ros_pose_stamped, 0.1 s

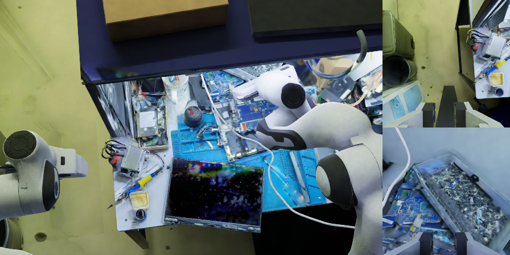R 656 -212 137, 56 19 -80, 37 -93 4, 21. L 335 394 303, 0 3 -100, 0 -100 -3, 19. Camera 10 44 1548, 33 -2 -94, -7 -100 0
right_pose: {position: {x: 0.6565, y: -0.2117, z: 0.1368}, orientation: {x: -0.932, y: -0.186, z: -0.310, w: 0.040}}
right_gripper: {position: 0.0211}
left_pose: {position: {x: 0.3352, y: 0.3939, z: 0.3026}, orientation: {x: -1.000, y: -0.002, z: 0.001, w: 0.014}}
left_gripper: {position: 0.0187}

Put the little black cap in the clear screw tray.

right_pose: {position: {x: 0.5754, y: -0.1620, z: 0.1400}, orientation: {x: -0.930, y: -0.283, z: -0.234, w: 0.020}}
right_gripper: {position: 0.0230}
left_pose: {position: {x: 0.3351, y: 0.3939, z: 0.3025}, orientation: {x: -1.000, y: -0.002, z: 0.001, w: 0.014}}
left_gripper: {position: 0.0201}
